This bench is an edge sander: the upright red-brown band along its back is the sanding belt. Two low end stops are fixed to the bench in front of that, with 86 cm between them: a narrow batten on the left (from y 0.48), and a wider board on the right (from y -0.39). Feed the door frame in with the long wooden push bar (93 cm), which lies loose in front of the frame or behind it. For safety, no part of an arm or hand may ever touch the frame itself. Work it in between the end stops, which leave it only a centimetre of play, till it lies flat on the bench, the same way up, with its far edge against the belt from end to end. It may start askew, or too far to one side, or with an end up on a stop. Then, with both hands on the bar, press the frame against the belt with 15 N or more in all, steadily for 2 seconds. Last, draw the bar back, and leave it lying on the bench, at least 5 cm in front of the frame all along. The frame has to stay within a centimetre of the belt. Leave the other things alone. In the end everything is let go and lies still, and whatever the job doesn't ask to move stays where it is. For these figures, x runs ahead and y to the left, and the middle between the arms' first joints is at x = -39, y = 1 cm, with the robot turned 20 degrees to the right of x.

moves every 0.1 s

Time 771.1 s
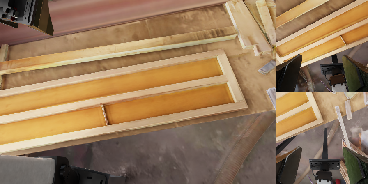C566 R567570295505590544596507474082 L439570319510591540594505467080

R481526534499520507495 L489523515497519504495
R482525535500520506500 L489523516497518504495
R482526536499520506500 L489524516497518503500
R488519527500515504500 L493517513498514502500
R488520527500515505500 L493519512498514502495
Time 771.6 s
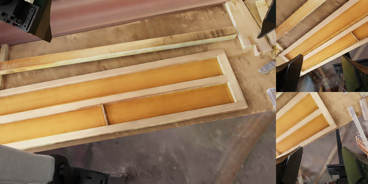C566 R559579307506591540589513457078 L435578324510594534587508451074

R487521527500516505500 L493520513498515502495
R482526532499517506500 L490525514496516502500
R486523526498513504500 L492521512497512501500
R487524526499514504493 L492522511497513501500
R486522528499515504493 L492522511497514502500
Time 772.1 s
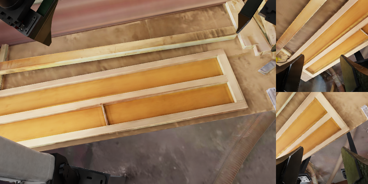C566 R553587316506593537581518444074 L431585328511595528578510438071

R483526532499516505495 L490526513496516502500
R486521526499513504500 L493523510496512501500
R487518528501513504500 L492524510496513502491
R487515531503515505500 L491524510496514502491
R483519536502516505500 L489528512495515503495
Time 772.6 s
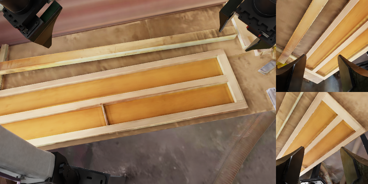C566 R548597325504594533571520432071 L428593333511597523567510427062

R487516529501513504500 L491524508496511502500
R487518529501513504493 L491525507495512503500
R487518530501514505493 L489526508496513504500
R485521534501516506495 L487530510495514505500
R482527536500517507500 L486535510493516505500
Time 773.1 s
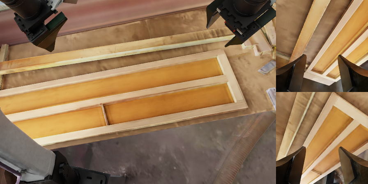C566 R543606336503595531558523422065 L426603337510598517555509417062

R481530534499517507500 L485536510493516506500
R482526532499516507500 L486533509494516505500
R483525533500517508500 L487534509494517506500
R484525532499518509500 L488535508493517506500
R485524529499516509500 L489534507493516506500
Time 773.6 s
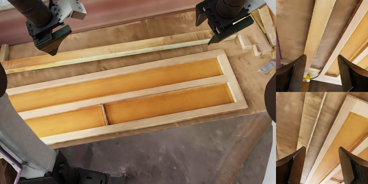C566 R538618348503596528540525412065 L422614343506599511538508408062

R486523524499515508500 L491532505493515505500
R487520518498513508500 L493527503494514505500
R487516516499511507500 L495523502494512504500
R489513515499510507500 L496521501494511503500
R490512512499508506500 L497519499494509503500
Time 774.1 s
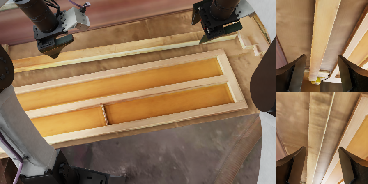C566 R536624355501596527526526407065 L420623346502600506526506404062

R490511509499506505500 L498516498495507502500
R491510507498507505500 L499514498495508503500
R492510507498508506500 L500514497494509503500
R492510508498509507500 L500517496492511503500
R492512506497509507500 L501517496492511503500
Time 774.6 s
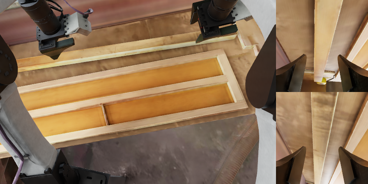C566 R535627358499596527517527405065 L419626347499600504518504402062

R493510505497507506500 L501513496493509502500
R495507503498505504500 L501508496495506502500
R496505500498503503500 L501505496496504501500
R497504499498502502500 L502504495496503501500
R497504499498501502500 L502504495496503500500
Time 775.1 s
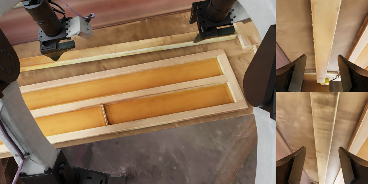C566 R535628359497596527512527404065 L419628348498600503514503401062

R497504499498501502500 L502505495496503500500
R497504499 L502504495496502500500
R498504498 L501504495496502500500
R499503498 L501501495
R499501498 L501499495
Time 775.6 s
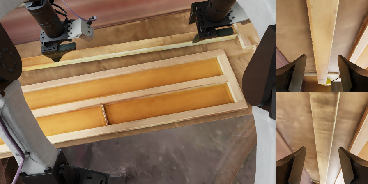C566 R534629359496596526511527404065 L419629347497600500511500401062

L500498496
L500498498
L500498499
L500498501
L500498502
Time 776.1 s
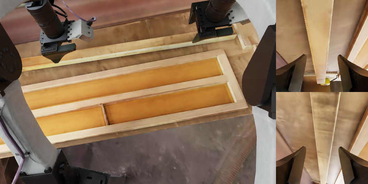C566 R534629360496596526510527404065 L419629346498600498511499401062

L500498502
hold
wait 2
R500505499 L500505502
R500510499 L499510504
R500510499 L499510504
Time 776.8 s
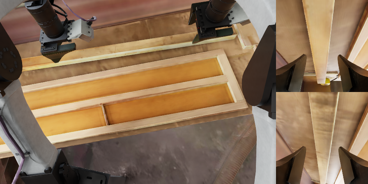C566 R534630359496597525510525404065 L419630346498600498511498401062

R500513499 L499513504
R499511502 L499513505
R499511504 L499513505
R499511505 L499516504
R499509506 L499515502
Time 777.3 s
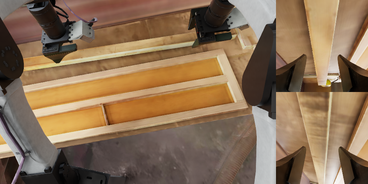C566 R534633357496597523510523403065 L419631347498600499511499401062

R499510505 L500517501
R499511505 L500518500
R499510504 L500516500
R499507505 L500514500
R499504506 L499511500
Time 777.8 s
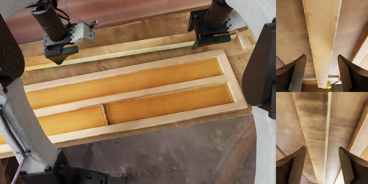C566 R534635357496597523510523403065 L419634347498600499511499401062

R499504505 L500510500
R499504504 L500510499
R499504504 L500510499
R499503503 L500508500
R500501503 L499504501
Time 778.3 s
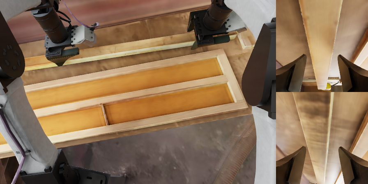C566 R534636358496597524511525404065 L419636347498600499511499401062

R500500502 L499502501
hold
hold
hold
hold
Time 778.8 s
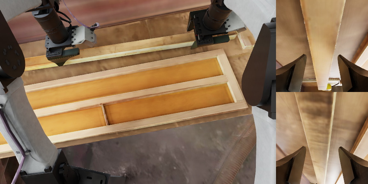C566 R534637359496597525511525404065 L419636347498600499511499401062

L500499499500499500460
L500499499500499500460
L500499500500499500460
L500499500501500500461
L500499500501500500461
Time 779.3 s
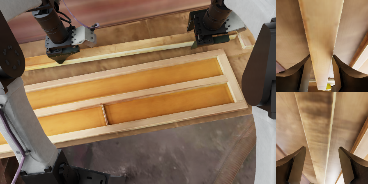C566 R534637359496597525511525404065 L419636347498600499511499401040

L500499500501500500461
L500498499506500501490
L500497498511500502490
L500496498516500502490
L500496497518500502490
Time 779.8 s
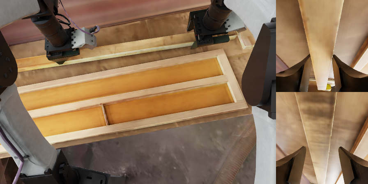C566 R534637359496597525511525404065 L419636347496599511511511401040

L500496498516500502490
L500496498514500502490
R500499500500500500460 L500497499508500501490
R500499500500500500460 L500497500505500501490
R500499500500500500460 L500497500
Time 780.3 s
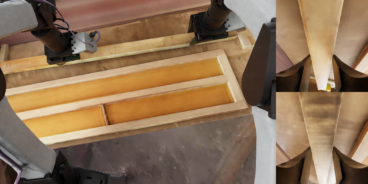C566 R534637359496597526510526404040 L419635346495597524510524403040

R500499500500500500461 L500498499
R500499500500500500461 L500498498
R501499500500500500461 L500498498
R501492500 L500491498
R500485500 L500485498
R501475498 L500476497
R501466497 L501468497
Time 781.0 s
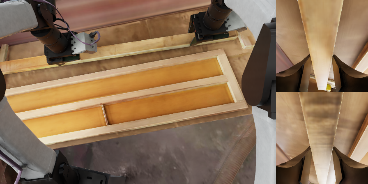C566 R534636358496597524511524404040 L419635345495597523510523403040

R501461496 L501463495
R501459496 L501458494503499500490
R500464499504500502490 L500460498504499501490
R500465503506500502490 L500462503506499501490
R500465507507501501490 L499465508508500501490
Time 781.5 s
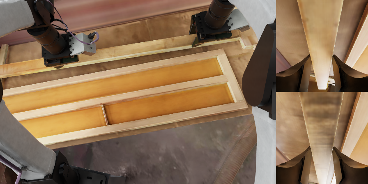C566 R534633355497598519512519403040 L420633341495598518510518402040

R500467509507501501490 L499467510508500501490
R500468509507501501490 L500467510508500501490
R500468509508501501490 L499467511508500501490
R500472509507501502490 L499471510508500501490
R501480506505501501490 L500479508506500500490
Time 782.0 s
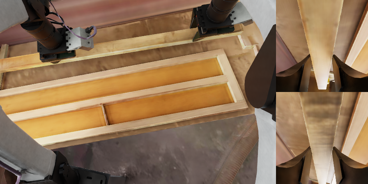C566 R534626356496597524511524404040 L419625342494597523510524403040

R500492504 L500491505503500500490
L500500503
R500505499 L500504501
R500505499 L500504501
R500504499 L500504501
R500504499 L500504501
R500504499 L500503501
R500504499 L500503501
R500504499 L500503501
R500504499 L500503501
R500504499 L500504501
R500504499 L500504500
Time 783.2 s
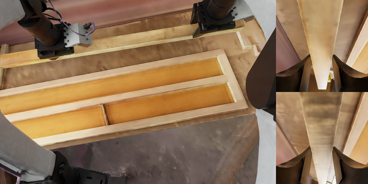C566 R534624357496597526511526404040 L419623343494597525510526404040

R500504499 L500504499
R499504499 L500504498
R499504499 L500504498
R499504500 L500503498
R500504500 L500502498
R499503500 L500502498
R499503500 L500502499
R497502492 L498500492
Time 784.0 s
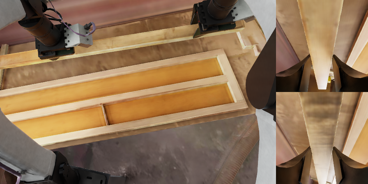C566 R534624356497597525511525404040 L419624343494597524510525404040

R495500484498500500490 L496498484498500500490
R492500471496500500490 L492497470497500500490
R490491465498500499490 L492493461497500499490
R488482467501499500490 L489486460499499499490
R485477468502499500490 L487480460501499500490
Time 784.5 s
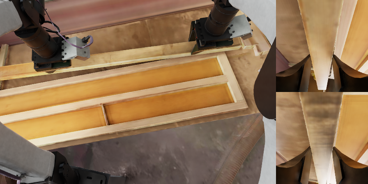C566 R532629344496599515510516402040 L417626331493599515509516402040

R485478469502498500490 L488481460501499500490
R486484467501498500490 L489486458500498500490
R486488462499499500490 L488489455498499500490
R485489461498499500490 L488489454498499500490
R485490463498498500490 L488489454498499500490
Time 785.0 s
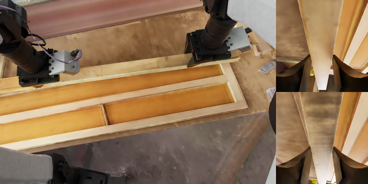C566 R526627330495599512511512401040 L412623316493599511510512401040

R485490462498498501490 L489489453498498500490
R487492459498499501490 L490490452497499500490
R488493459497499500490 L491491453497499500490
R487493458497499500490 L491492452496499500490
R487494460497498500490 L491493452496498500490
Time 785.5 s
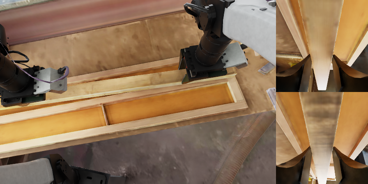C566 R521627316494600506513507401040 L406620301492599507512508401040

R489495460497499500490 L492494454496499500490
R493495471 L496496465497499499490
R495498476498499500490 L498500470497499499490
R496500479 L500503473
R497502478498499499490 L500505472
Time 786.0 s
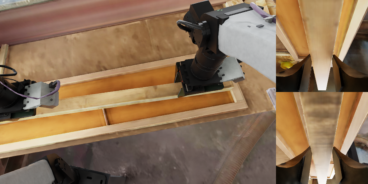C566 R517628306493600502513503401040 L403620290491600502513503401040

R498503483 L501506478
R499504490 L502507485
R501506493 L504509490500500500490
R501506495 L504510493
R500504497 L503507494
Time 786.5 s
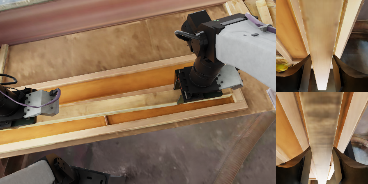C566 R517631303493600500514501401040 L403623286492600500513501401040

R500504498 L503507495
R500504498 L503508494
R500505498 L503508494
R499502499 L502506494
R499500499 L502503495
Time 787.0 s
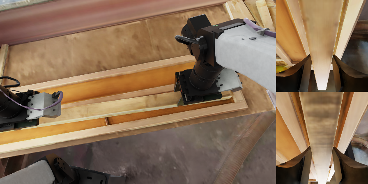C566 R517633302493600500514501401040 L403625286492600500513501401040

L502502495
L502502495
L502502494
R499499499 L502501495
R499498499 L502500497
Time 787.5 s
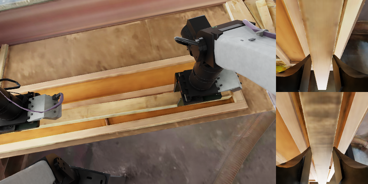C566 R517633302494600501515502401040 L403626285491600501514502401040

R499497499
R499497499
R499497500
R499497500
R499498500
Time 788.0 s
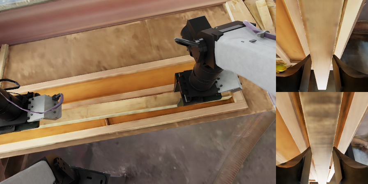C566 R517633302494600502514502401040 L403625285491600502513503401040

R499498500
L502500499
L502501498
L502501498
L502501498
L502500498
L502500498
L502500498
L502500498
L502501498
L502500499
L502500498
L502500499
R502500503 L504500501
R503500505 L505500503
R508501511 L510500509
R513501517 L514500513
R517501523500498501490 L520499516499498499490
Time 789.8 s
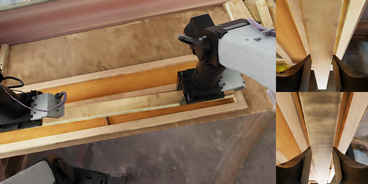C566 R520632303495600502513503401040 L405625287491600502513504401040

R517502527500497502490 L521499516499497499490
R517505530500496503490 L522499516499496499490
R518507531500495503490 L524499515499495499490
R518508530499495503490 L524499514499495499490
R518508530499495503490 L524498514499495499490
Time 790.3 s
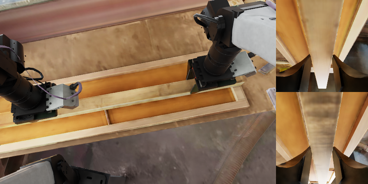C566 R528631312496600502517503401040 L414626292491600502516504401040

R518508529499495503490 L524498515499495499490
R519508527499496503490 L524498515499496500490
R519509526499496503490 L524498515498496500490
R519509526499496503490 L525498514498496500490
R516509524499496503490 L521498513498496500490
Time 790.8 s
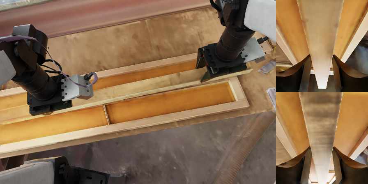C566 R536631320496600502520503402040 L423625297491600502519504402040

R513509521499496503490 L518498510499496500490
R507509512499497503490 L510497503499497500490
R502509504499498503490 L504497497498497500490
R497502494498498503490 L499490490
R495495488499498503490 L497483484
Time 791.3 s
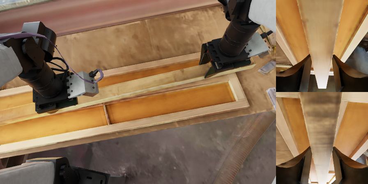C566 R538630322496600502521502402040 L426625297491600501521503402040

R505487489 L507479486499499499490
R516478494500499501490 L518478492500500498490
R531479502501500499490 L531487503501500496490
R541481508502499497490 L542495510502499495490
R541483510502499497490 L542500512502499494490
